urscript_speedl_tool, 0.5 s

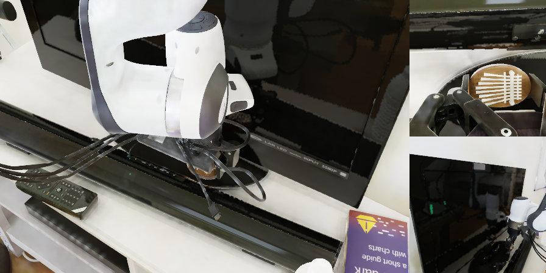R -2 708 582, 4 100 7, -87 1 49, 71. Camera 766, 0 73 68, 100 0 0

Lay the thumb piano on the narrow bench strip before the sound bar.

speedl(in_tool([0.000, 0.002, 0.001, 0.00, 0.00, 0.01]), a=5)
rq_move(168)
